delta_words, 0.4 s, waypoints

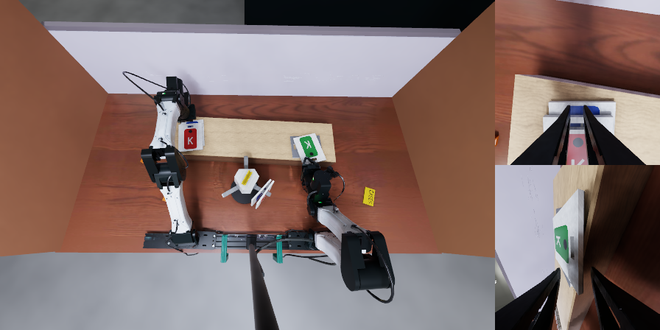R 276 805 302, 2 43 90, 12 89 -43, 44. L -264 779 514, -3 94 33, 99 -1 11, 16. Camera 896, 1 94 34, 100 -1 0

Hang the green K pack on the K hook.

R right 1 down 3 near 2 tipaway 0 close 44 L right 0 tipaway 0 close 1
